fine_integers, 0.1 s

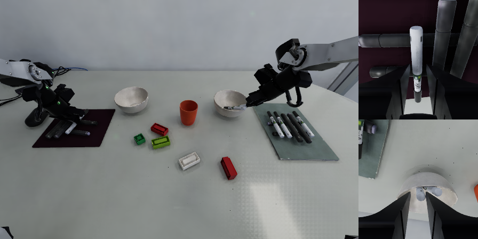R 471 -274 103, 40 21 -89, -47 88 0, 25. L 436 423 29, 21 -2 -98, 16 99 1, 24. Camera 30 -1 463, 70 0 -71, 1 -100 0
47141,-27413,10268,-6502,26077,1525,2499,43551,42333,2950,2346,29159,-58,2361

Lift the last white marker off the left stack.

46815,-27526,11226,-6528,26070,1533,2616,43490,42301,2669,2334,29194,-145,1551
